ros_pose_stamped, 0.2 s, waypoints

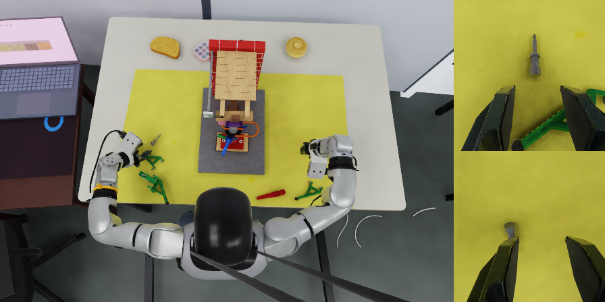R 294 -285 50, 20 10 -97, 7 99 11, 38. L 312 271 32, 57 -45 -69, -60 -80 2, 38. Camera -5 0 1024, 30 -1 -96, 0 -100 1
right_pose: {position: {x: 0.2940, y: -0.2855, z: 0.0502}, orientation: {x: 0.041, y: 0.993, z: 0.052, w: 0.100}}
right_gripper: {position: 0.0383}
left_pose: {position: {x: 0.3124, y: 0.2713, z: 0.0316}, orientation: {x: 0.872, y: -0.290, z: 0.371, w: 0.132}}
left_gripper: {position: 0.0376}

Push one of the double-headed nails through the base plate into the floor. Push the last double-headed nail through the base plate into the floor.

right_pose: {position: {x: 0.2938, y: -0.3030, z: 0.0501}, orientation: {x: 0.014, y: 0.993, z: 0.022, w: 0.115}}
right_gripper: {position: 0.0394}
left_pose: {position: {x: 0.3120, y: 0.2709, z: 0.0314}, orientation: {x: 0.869, y: -0.293, z: 0.375, w: 0.137}}
left_gripper: {position: 0.0381}
